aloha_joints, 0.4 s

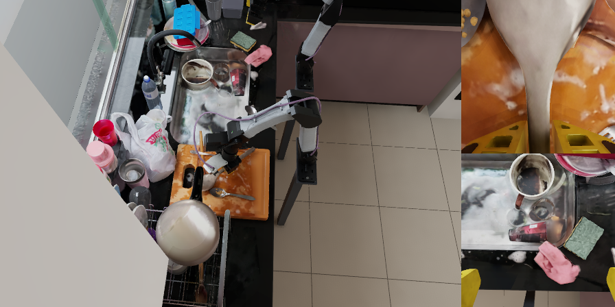R joints -12 78 98 -84 -6 -12, 276 -269 310, 46 1 -89, 4 -100 1, 94. L joints 11 99 65 -46 -7 -31, 329 316 63, 15 16 -98, 68 -73 -2, 18. Camera 265 912 1379, 3 -45 -89, -100 -7 0
[0.195, 1.726, 1.139, -0.805, -0.128, -0.539, 0.19, -0.204, 1.361, 1.718, -1.466, -0.098, -0.213, 1.00]

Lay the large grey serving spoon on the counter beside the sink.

[-0.071, 1.390, 1.001, -0.953, -0.092, -0.358, 0.00, -0.204, 1.361, 1.718, -1.466, -0.098, -0.213, 1.00]
